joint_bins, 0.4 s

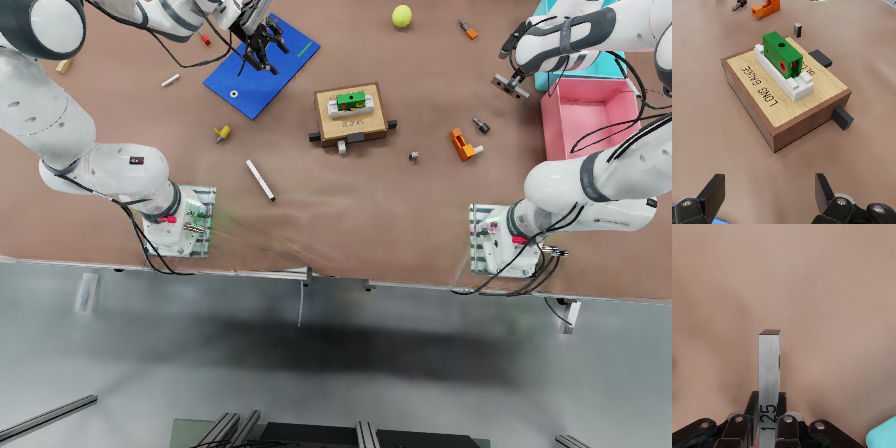R joints -14 5 13 -146 -7 152 -48, 457 -526 74, 0 -2 -100, 81 -59 1, 14. L joints 5 10 -25 -130 -51 129 124, 432 210 163, -22 -64 -74, -95 32 0, 73. Camera -246 9 1035, 22 1 -98, 6 -100 0

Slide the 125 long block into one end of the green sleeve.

138 121 138 126 133 123 124 1 128 128 128 127 127 128 129 222
